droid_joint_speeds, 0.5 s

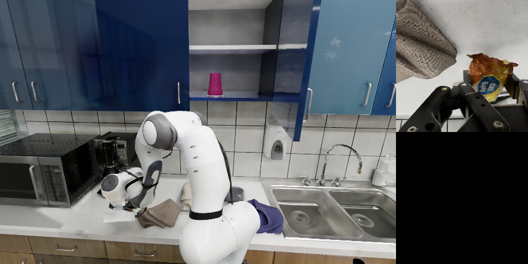R joints 40 25 11 -124 -88 154 116, 413 468 78, 57 11 -81, -19 98 1, 46. Camera -463 37 781, 95 6 -29, 7 -100 0

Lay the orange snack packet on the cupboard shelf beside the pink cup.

[-0.01, -0.05, 0.01, -0.02, 0.07, 0.00, -0.07, 0.48]
